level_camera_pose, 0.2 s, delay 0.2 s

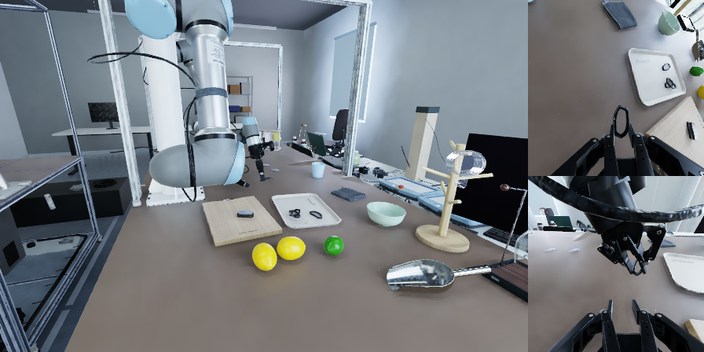R -95 429 1202, 73 58 37, 46 0 -89, 42. L -6 398 1203, 23 89 -40, -3 -41 -91, 31. Camera 464, 0 31 95, 100 0 0
R476607551573558537546500411042 L499600551523589460497459409031

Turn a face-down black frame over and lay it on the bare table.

L493606555506599490536489407000
